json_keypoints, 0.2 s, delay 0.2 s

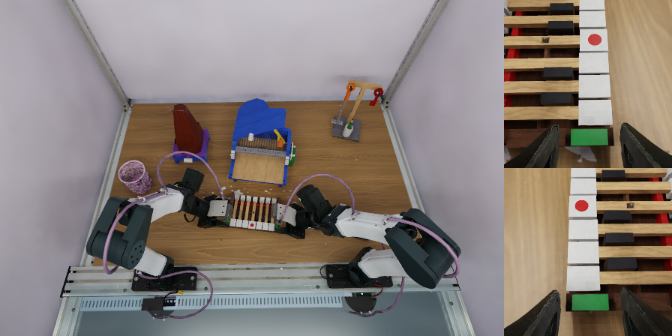R 164 -62 35, 10 70 -71, 99 -13 1, 42. L 188 115 34, -9 -71 -70, -99 13 0, 43. Camera -146 26 968, 50 0 -87, -1 -100 -1
{"right": {"points": [152.1, -145.4, 120.8, 133.3, -57.8, 35.2, 194.9, -66.1, 35.6]}, "left": {"points": [199.1, 200.0, 117.5, 156.7, 118.8, 33.8, 218.9, 110.6, 33.8]}}

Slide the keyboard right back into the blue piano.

{"right": {"points": [151.6, -146.2, 120.2, 135.4, -59.0, 34.5, 191.3, -66.6, 34.8]}, "left": {"points": [199.4, 199.2, 118.2, 159.9, 118.7, 33.4, 216.7, 111.2, 33.5]}}
